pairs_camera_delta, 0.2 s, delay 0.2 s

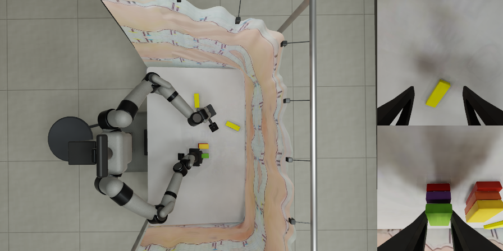R 76 183 1948, 50 -1 87, -1 -100 0, 28. L 94 -66 1884, 0 1 100, -86 50 0, 59. Camera 1991, -1 -1 -100

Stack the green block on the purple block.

R: position x=+0 y=+0 z=+0 grip=+17 | L: position x=+0 y=+0 z=+0 grip=-1
